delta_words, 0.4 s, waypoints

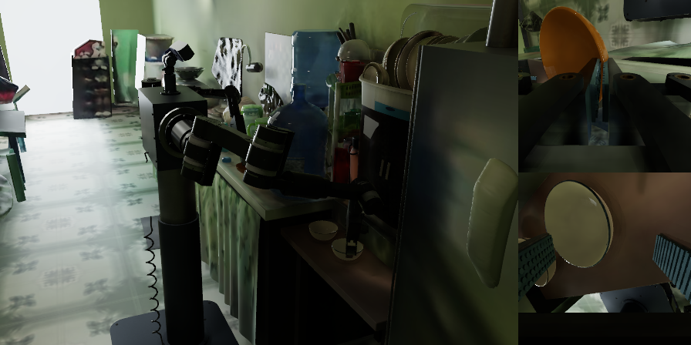R 316 817 1490, 5 86 50, -12 50 -85, 83. L -63 665 1950, 19 78 -60, -29 63 72, 3. Camera 908, 0 34 94, 100 0 0

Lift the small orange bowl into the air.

R tipaway 0 open 1 L right 7 up 14 near 55 tipaway 2 cw 3 tipright 1 close 3
